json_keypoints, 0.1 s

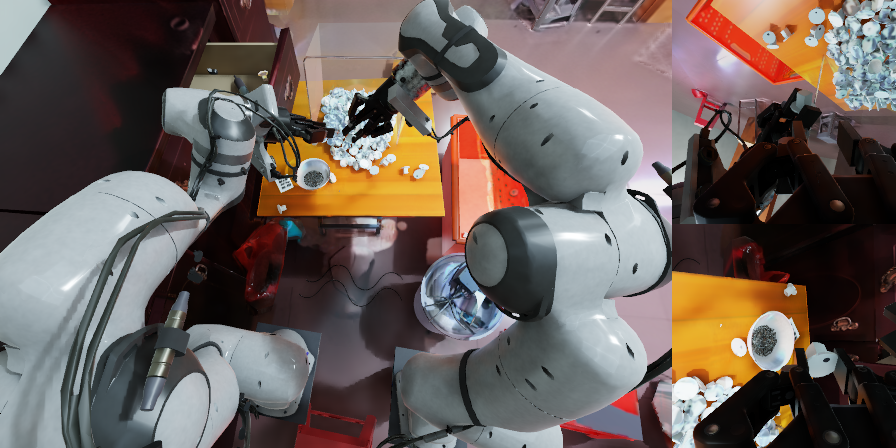R 561 84 235, -34 68 -65, 1 69 72, 30. L 530 143 280, 45 -67 -59, 65 70 -30, 36. Camera 67 0 845, 36 12 -92, 16 -98 -7
{"right": {"points": [602.5, 2.6, 312.7, 561.1, 66.7, 216.8, 561.5, 101.3, 252.8]}, "left": {"points": [476.2, 224.1, 350.0, 548.5, 162.9, 271.1, 512.2, 123.7, 288.2]}}

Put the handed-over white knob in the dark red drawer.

{"right": {"points": [610.2, 5.1, 321.7, 566.1, 83.9, 242.0, 566.6, 97.2, 257.4]}, "left": {"points": [465.2, 221.0, 345.9, 538.5, 161.2, 267.0, 502.8, 121.9, 283.1]}}
